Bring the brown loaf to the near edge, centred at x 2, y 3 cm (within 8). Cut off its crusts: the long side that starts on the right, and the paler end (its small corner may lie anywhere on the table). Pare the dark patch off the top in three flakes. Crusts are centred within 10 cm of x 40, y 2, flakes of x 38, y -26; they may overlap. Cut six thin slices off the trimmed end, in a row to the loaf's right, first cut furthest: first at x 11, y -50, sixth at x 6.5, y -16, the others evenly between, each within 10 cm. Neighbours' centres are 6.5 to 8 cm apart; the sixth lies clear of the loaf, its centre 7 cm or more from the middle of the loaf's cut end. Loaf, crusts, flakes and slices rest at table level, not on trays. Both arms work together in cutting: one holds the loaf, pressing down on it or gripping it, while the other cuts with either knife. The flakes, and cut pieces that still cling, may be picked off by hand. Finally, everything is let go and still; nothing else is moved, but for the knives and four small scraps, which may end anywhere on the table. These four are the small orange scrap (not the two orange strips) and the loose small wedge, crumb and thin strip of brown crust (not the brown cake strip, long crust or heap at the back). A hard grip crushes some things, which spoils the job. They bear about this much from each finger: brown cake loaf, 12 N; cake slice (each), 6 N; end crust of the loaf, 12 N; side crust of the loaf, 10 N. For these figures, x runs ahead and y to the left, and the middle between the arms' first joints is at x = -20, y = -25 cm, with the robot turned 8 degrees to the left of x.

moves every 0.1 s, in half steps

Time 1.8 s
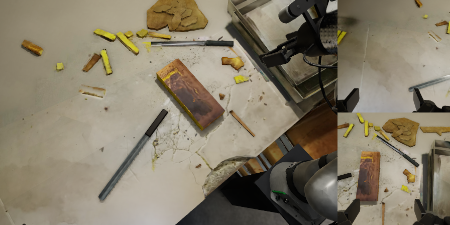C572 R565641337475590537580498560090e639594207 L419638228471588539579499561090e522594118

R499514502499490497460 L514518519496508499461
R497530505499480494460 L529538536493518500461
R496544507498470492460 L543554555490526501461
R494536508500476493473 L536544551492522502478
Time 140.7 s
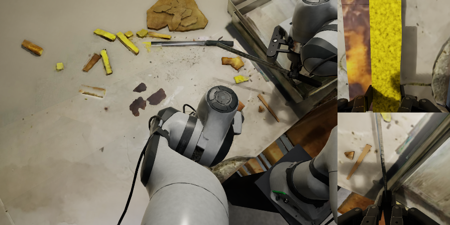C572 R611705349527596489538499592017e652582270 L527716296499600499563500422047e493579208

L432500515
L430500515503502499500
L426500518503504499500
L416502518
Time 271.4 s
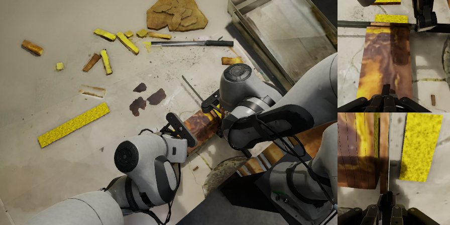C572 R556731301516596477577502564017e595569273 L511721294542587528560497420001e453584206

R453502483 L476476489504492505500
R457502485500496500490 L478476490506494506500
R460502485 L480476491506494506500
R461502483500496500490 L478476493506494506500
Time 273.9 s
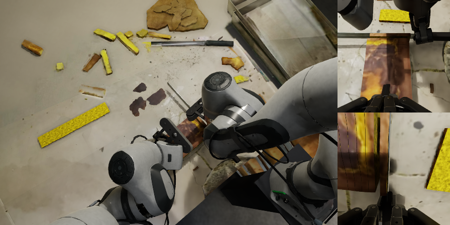C572 R545731296517596478574502567017e587570269 L506718290537588531563501422001e455580200

L504500505
L503498507
L501498506
hold
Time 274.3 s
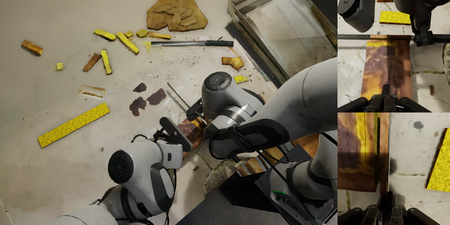C572 R545731296517596478574502567017e587570269 L507718291538587531563500422001e454580200

hold
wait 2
R516496506 L492514497502502501500
R527492513498504499490 L488526497502504501500
R527474511 L491524496
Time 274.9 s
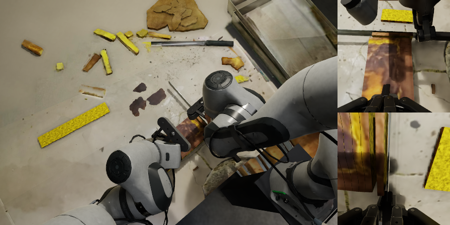C572 R547731297518596477575502567017e588570270 L505720291538587531564499423001e454581200

R522454507 L498518499502506501500
R511436502 L506514502504506501500
R499422497 L508514506506506502500
R494436494500502507490 L507518507505506503500
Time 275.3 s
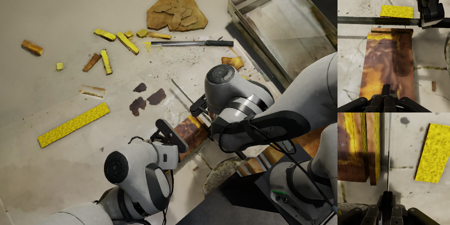C572 R549725298520595477574501567017e596568271 L504722290539587530564498423001e452583202

R495454497500502507490 L507520507505506503500
R491472489504502505490 L507514507505506503500
R487484484 L506508506507506504500
R491490484 L506504506508506503500
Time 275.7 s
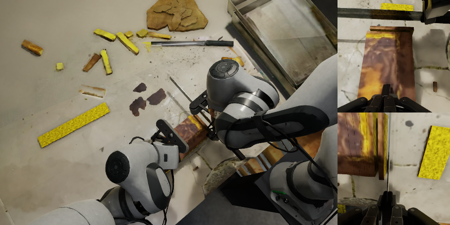C572 R547721297517595475575504567017e603568272 L505724290539587530564498423001e452584203

R488490482 L504504505505506503500
R486488481 L504504505505506503500
R482488481 L502504504505506503500
R483488482 L502504504505506503500
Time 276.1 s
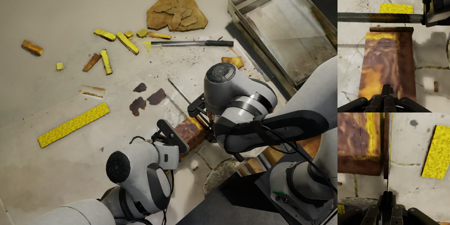C572 R546721295518596476574503567017e602568271 L505724291539587530563499422001e452584204

R484494484 L503504502
R485498487 L503504499
R485504487
R483508489
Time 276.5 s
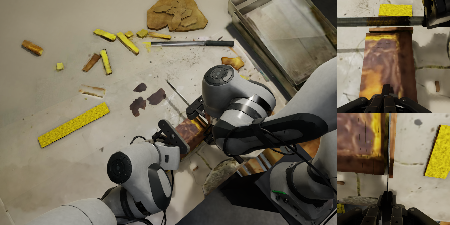C572 R545721294518595476574503568017e602568271 L505724291538587531561501421001e452584204

R485508490
R489510495
R491510499
R494510501
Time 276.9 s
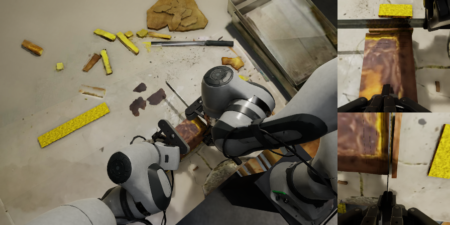C572 R544721293517596476574504567017e602568271 L505724291538587531561501421001e452584204

R494510501
R494510501
R497508501
R500508500
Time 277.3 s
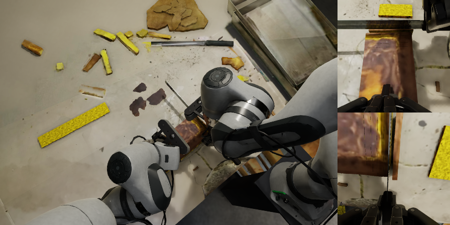C572 R543722293517596477574503567017e601568271 L505724291538587531561501421001e452584204

R500504500
hold
hold
hold
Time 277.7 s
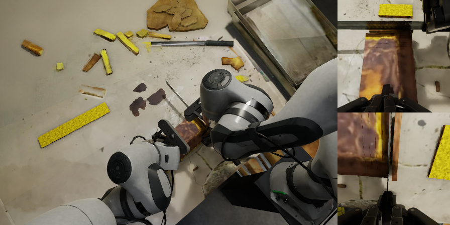C572 R543722293518596478575502566017e600568271 L505724291538587531561501421001e452584204

hold
R500502500
R500504500
R500508500
R502512501
R503514499
R504516501
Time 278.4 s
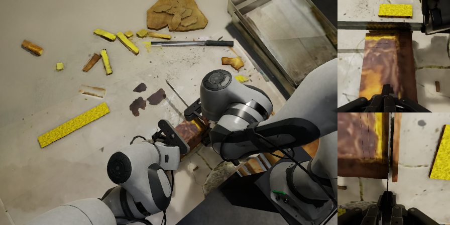C572 R543723293517596478576502565017e599568271 L505724291538587531561501421001e452584204

R503516502
R505516503
R505518503
R505520503
